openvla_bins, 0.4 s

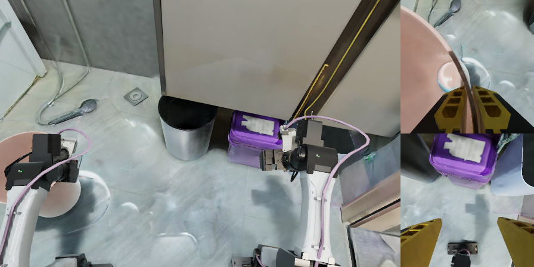R 260 89 814, -7 13 99, 100 -2 7, 94. L -430 115 816, -20 8 98, 98 11 20, 8. Camera 1010, 6 -58 -82

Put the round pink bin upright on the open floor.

128 128 128 128 128 128 255 128 130 130 127 128 128 0
